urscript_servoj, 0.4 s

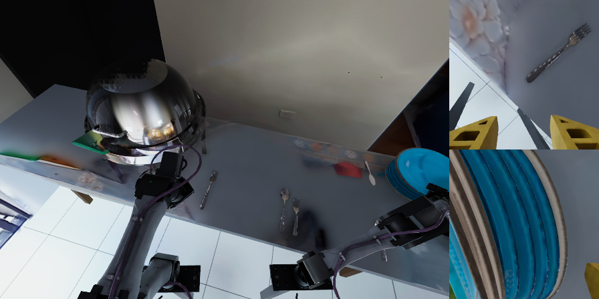R joints -72 138 110 -15 -26 63, 267 -796 71, 62 -48 -63, -54 32 -78, 86. L joints -9 60 61 -67 0 -46, 225 193 191, 40 -6 -91, 53 -80 29, 36. Camera -115 68 850, 63 -3 -77, -2 -100 3
servoj([-1.2506, 2.4166, 1.9163, -0.2668, -0.4466, 1.1036]) # right
rq_move(18) # right
servoj([-0.1620, 1.0418, 1.0604, -1.1667, -0.0057, -0.7948]) # left
rq_move(157) # left

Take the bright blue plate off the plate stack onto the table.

servoj([-1.2811, 2.3509, 1.7495, -0.2030, -0.4647, 1.0566]) # right
rq_move(19) # right
rq_move(156) # left
